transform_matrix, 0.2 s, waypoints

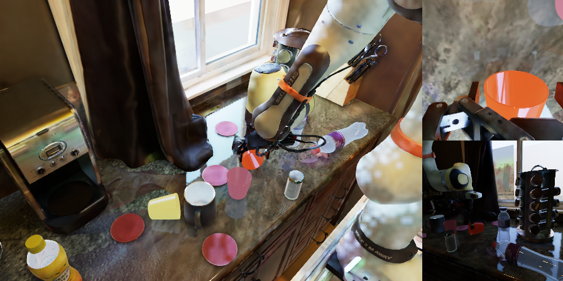R 409 -26 50, 3 -2 -100, 55 83 0, 88. Camera -7 548 749, 55 -50 -66, -67 -74 0
matrix: -0.833 0.552 0.025 0.409 0.552 0.834 -0.015 -0.026 -0.029 0.001 -1.000 0.050; gripper: 0.088

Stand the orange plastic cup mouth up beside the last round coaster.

matrix: -0.832 0.553 0.031 0.414 0.553 0.833 -0.015 -0.028 -0.034 0.005 -0.999 0.035
